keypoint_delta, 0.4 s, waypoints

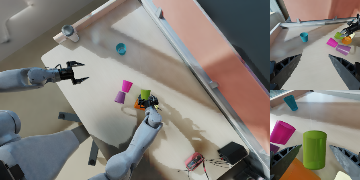R 83 954 36, -10 74 67, 99 17 -3, 82. L -315 813 182, 75 60 28, 35 0 -94, 83. Camera 997, 0 100 8, 100 0 0

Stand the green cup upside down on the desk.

R498506506503501500494500500
